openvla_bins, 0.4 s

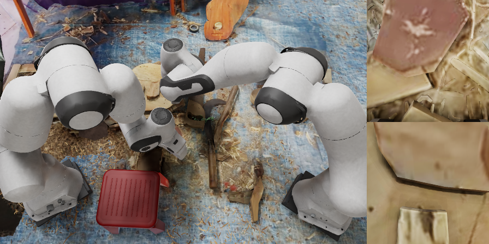R -50 -145 1192, -5 41 91, -17 -90 40, 48. L -76 105 1166, -1 44 90, 80 54 -26, 48. Camera 1115, 1 -45 -90

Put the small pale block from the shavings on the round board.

150 111 115 126 140 152 202 126 118 116 128 128 128 137
